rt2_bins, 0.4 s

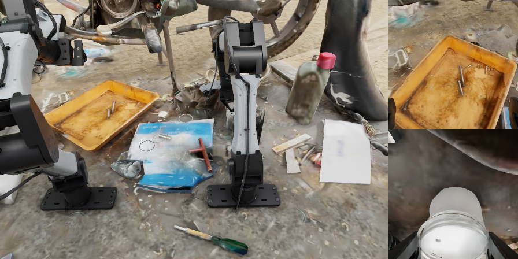R 384 -243 53, -5 -21 -98, 99 -16 -1, 55. L 278 272 304, 82 -2 -57, -1 -100 1, 98. Camera -448 -93 636, 76 0 -65, -1 -100 -1

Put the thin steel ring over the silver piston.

0 128 123 128 131 129 128 125 128 128 128 128 128 128 0
